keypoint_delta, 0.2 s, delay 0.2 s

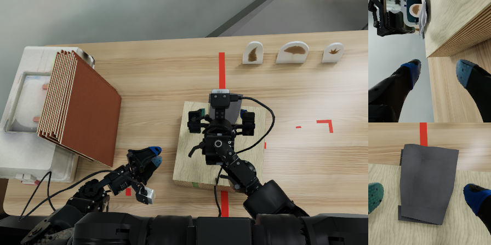R 20 809 356, 8 67 74, 100 -4 -8, 94. L -156 826 247, 77 24 59, -12 97 -23, 44. Camera 928, -10 92 38, 99 11 0

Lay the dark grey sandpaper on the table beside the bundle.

R500500500494500500503500500 L500515504504498492511507482
